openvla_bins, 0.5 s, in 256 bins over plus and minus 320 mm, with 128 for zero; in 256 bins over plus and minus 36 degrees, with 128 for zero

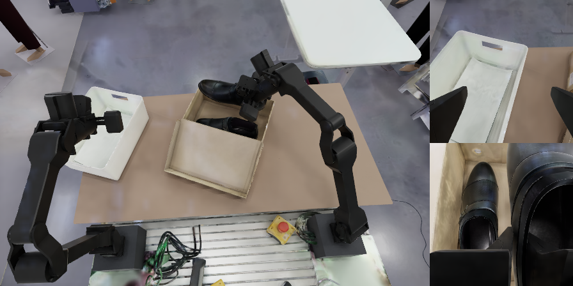R 109 -150 905, -44 20 88, 32 -87 36, 2. L -362 -81 761, -1 -35 94, 100 -5 -1, 86. Camera 902, -2 -49 -87

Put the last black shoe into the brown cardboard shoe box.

129 133 139 118 135 123 0 128 128 128 128 128 128 255
